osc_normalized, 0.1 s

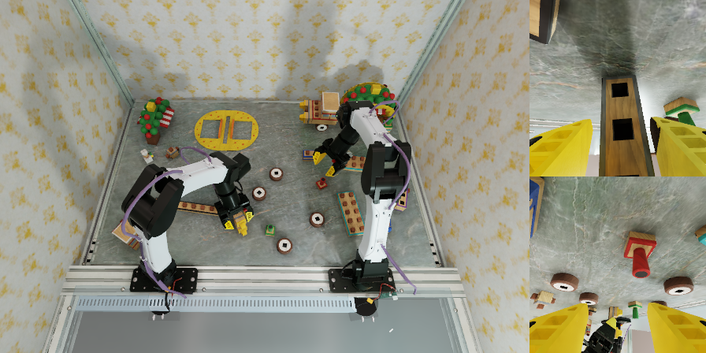R 359 -207 92, -27 42 -87, -80 -61 -4, 50. L 176 79 49, -42 -24 -88, 44 -90 4, 49. Camera -165 3 954, 49 -1 -87, 0 -100 1

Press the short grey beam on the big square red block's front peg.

[0.000, 0.000, 0.000, 0.000, 0.000, 0.000, -0.07, -0.001, 0.002, -0.001, 0.000, 0.000, 0.000, -0.08]
